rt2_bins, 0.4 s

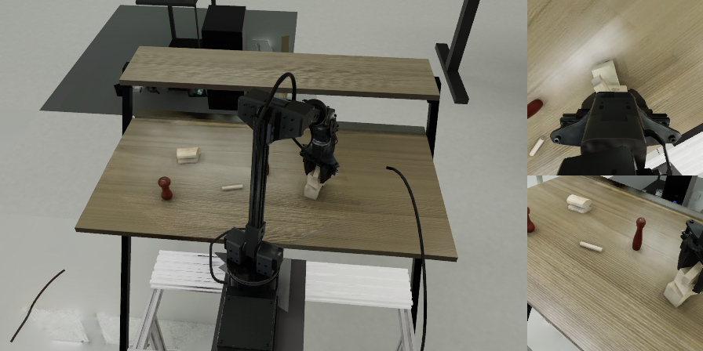R 269 -113 64, 1 -1 -100, -63 -78 0, 29. Camera -513 -65 772, 73 7 -68, 9 -100 0

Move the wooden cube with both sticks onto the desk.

0 127 128 129 128 127 128 164
